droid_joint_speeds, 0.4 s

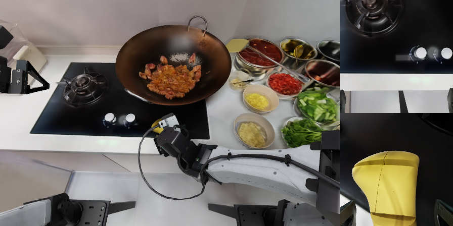R joints 60 104 44 16 24 20, 271 22 30, 68 37 -63, 48 -88 1, 76. L joints 14 77 98 -84 7 12, 276 357 298, 47 0 -88, 1 -100 0, 98. Camera 54 -2 549, 51 3 -86, 3 -100 -1

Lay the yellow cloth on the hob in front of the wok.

[0.08, -0.36, -0.10, -0.30, 0.06, 0.07, 0.22, 0.00, 0.00, 0.00, 0.00, 0.00, 0.00, 0.00]
